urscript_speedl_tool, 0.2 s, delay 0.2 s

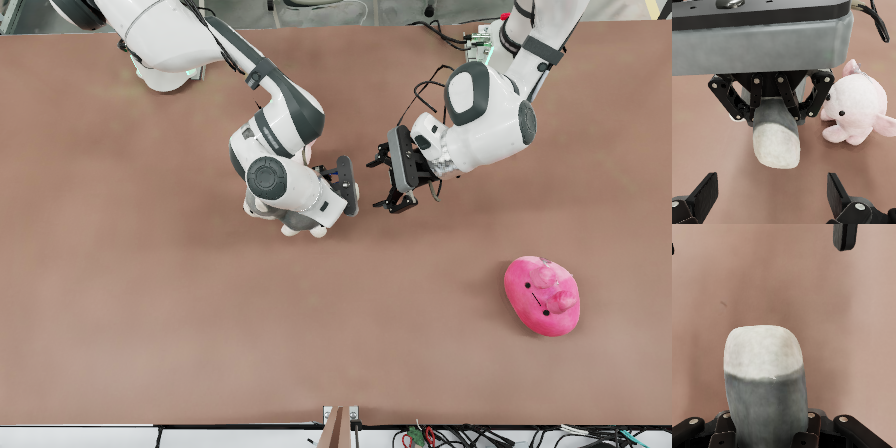R -29 896 384, 29 92 28, 14 25 -96, 40. L 57 820 384, -68 73 3, -15 -18 97, 89. Camera 1041, -3 94 34, 100 3 0

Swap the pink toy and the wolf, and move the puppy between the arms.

speedl(in_tool([0.000, 0.000, 0.000, 0.00, 0.00, 0.00]), a=5) # right
rq_move(250) # right
speedl(in_tool([0.000, 0.000, 0.000, 0.00, 0.00, 0.00]), a=5) # left
rq_move(0) # left
